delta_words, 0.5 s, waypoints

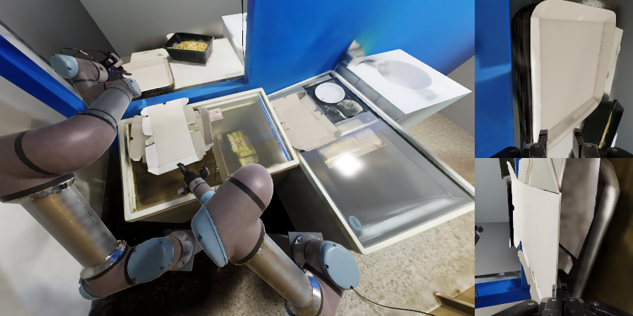R -330 675 305, -69 24 68, 12 97 -23, 2. L -625 463 770, 8 62 78, -26 -75 61, 30. Camera 749, -1 89 46, 100 1 0

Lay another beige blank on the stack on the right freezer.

R right 162 up 142 away 33 tipaway 2 tipleft 1 close 2 L right 0 open 1
